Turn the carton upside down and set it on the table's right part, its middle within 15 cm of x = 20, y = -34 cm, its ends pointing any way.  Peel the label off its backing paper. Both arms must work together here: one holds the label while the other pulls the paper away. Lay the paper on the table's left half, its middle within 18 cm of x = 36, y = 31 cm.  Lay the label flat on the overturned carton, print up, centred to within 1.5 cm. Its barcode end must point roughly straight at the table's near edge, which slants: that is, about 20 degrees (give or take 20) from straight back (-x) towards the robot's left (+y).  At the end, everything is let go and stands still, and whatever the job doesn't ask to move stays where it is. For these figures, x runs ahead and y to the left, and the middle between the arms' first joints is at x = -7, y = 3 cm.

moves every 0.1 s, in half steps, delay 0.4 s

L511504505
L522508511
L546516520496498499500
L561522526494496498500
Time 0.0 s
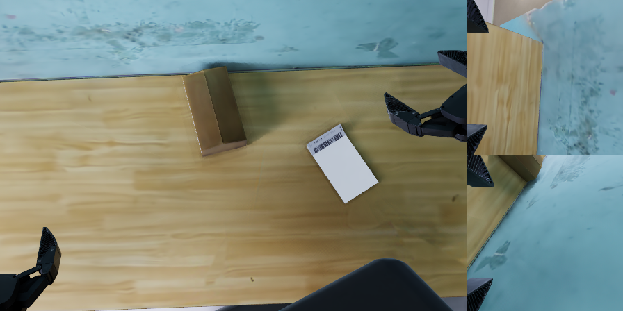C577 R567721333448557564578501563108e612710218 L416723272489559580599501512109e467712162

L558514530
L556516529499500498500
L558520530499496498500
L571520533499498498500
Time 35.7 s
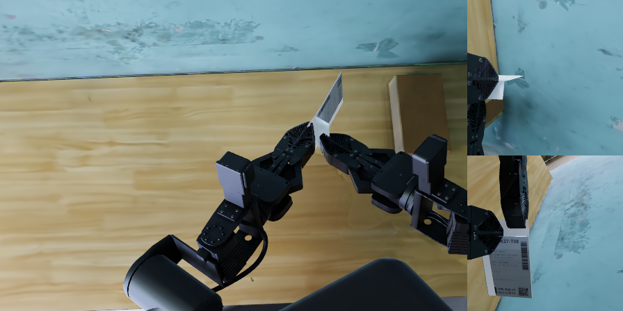C577 R537731307429542557568521570001e648655270 L531726310555528579582462457001e458716185

L493504504
L488506507499498502500
L481508509498492506500
L476508510498486508500
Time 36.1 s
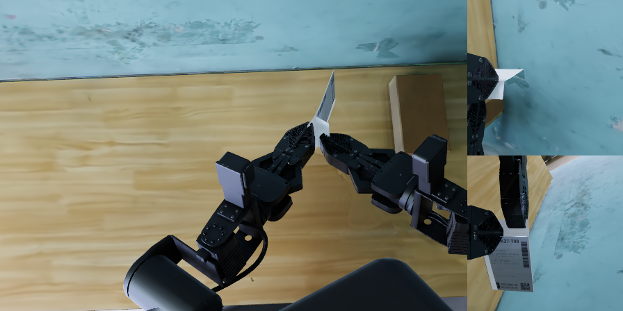C577 R536731307429542557568521570001e648655270 L531726310555528579582462457001e458716185

L471508506496484507500
L466508503496482507500
R502500499501500498500 L451508496496486505500
R504502499502500494500 L445506488498492501500
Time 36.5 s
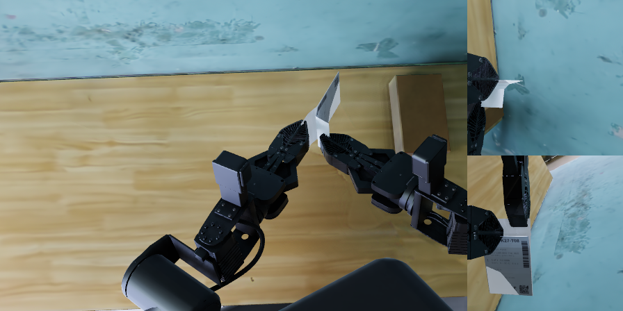C577 R537732307429542557568521570001e648655270 L527727312549530582585465461001e458716184

R512502501506498487500 L430508484495492496500
R518500503507496483500 L429508479495490490500
R515496506506498487500 L448508485496492493500
R519496506509498482500 L451512482491490489500
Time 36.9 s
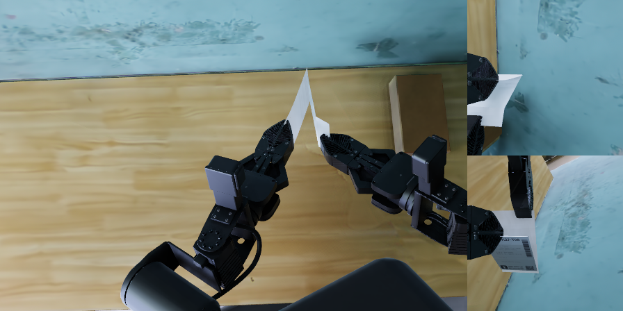C577 R537732307430544557569520570001e648654270 L518729312540534585590467471001e458715180

R527500506512496474500 L442510479487484482500
R521496506510496480500 L447512482489486486500
R521494506512496481500 L449512481490486485500
R527500506512496472500 L440512478487484480500
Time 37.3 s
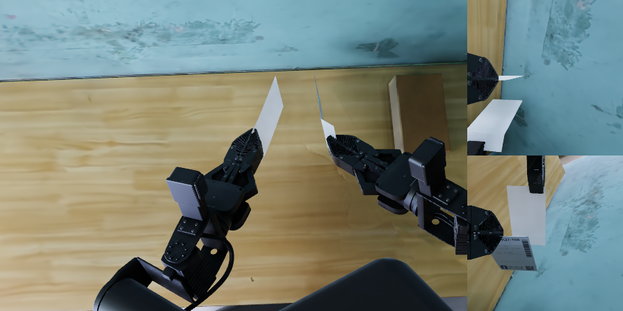C577 R541733307435549557569508572001e649650269 L507730308538534586588459477001e455713173

R521498506511496478500 L447512482490486485500
R519494506510496480500 L447512482490486485500e523494471
R530500505512496472500 L440514476487482480500e527494471
R521496506510496480500 L447510482490484485500
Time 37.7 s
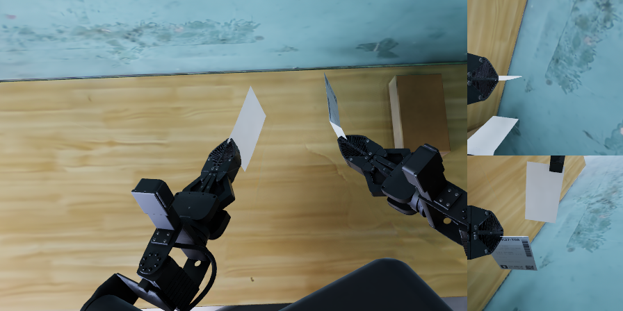C577 R547734307443557559567490574001e650646267 L496732304534537587583446491001e457711167

R519496506510496480500 L447512480488486484500
R527500506512496472500 L440514476486484477500
R519496506510496480500 L445514482490486485500
R519496506510496480500 L447514482489486486500
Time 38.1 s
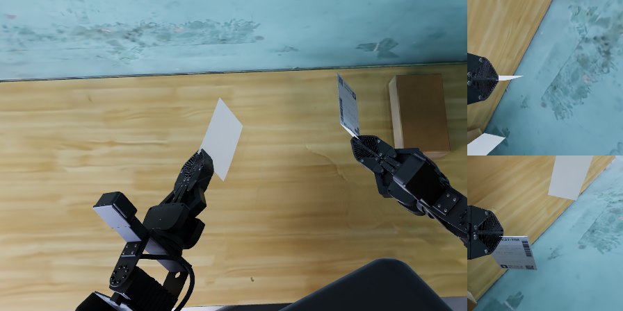C577 R552735308450561562562475575001e651643266 L485735300529540587577436504001e460709161

R529500507512496472500 L440514478485482479500
R518496503510496480500 L447514482488484484500
R516496503509496482500 L447514480490486485500
R526500505512494474500 L440514476487484480500
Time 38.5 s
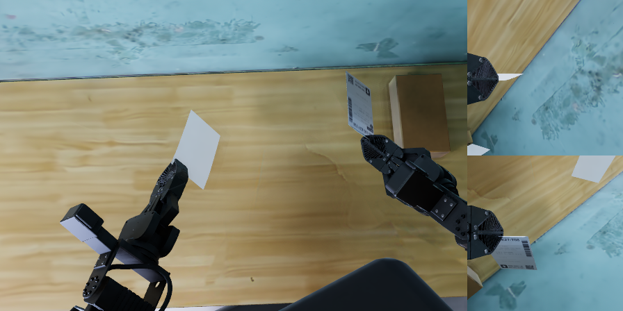C577 R558736308460565565554460574001e650642266 L476736297527543587567427516001e461708158

R516500503508496479500 L445516480487486486500
R515498504510496480500 L447514480488486484500
R524498505512494474500 L442514477488484478500
R518498503508496479500 L447514480489486486500
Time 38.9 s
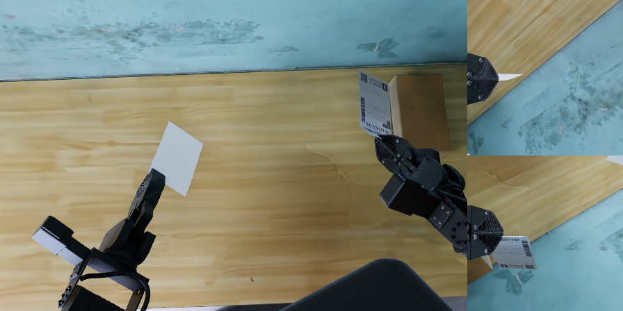C577 R564736309470566569543445572001e650644268 L464739293523547585553420529001e461707157

R516498503510496480500 L447514480489486486500
R524500505514494475500 L440512478488484478500
R516502503508496481500 L445514482488486484500
R520504502509496478500 L449518483489486486500
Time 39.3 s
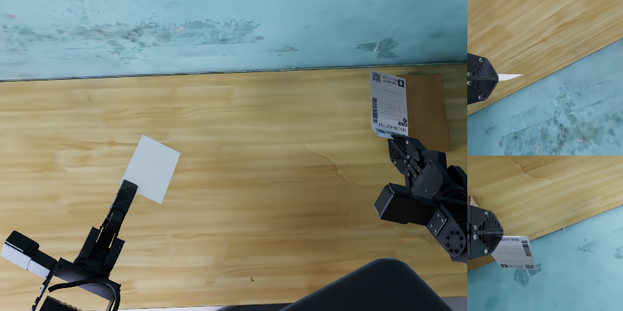C577 R568737309479566572532435569001e648648270 L454741289520551584540418540001e459706155

R531500507513494468500 L445520480489484480500
R536510506513494468500 L445538480488486484500
R539514509512496472500 L458548486493490490500
R542526500506498481500 L481554492497496495500
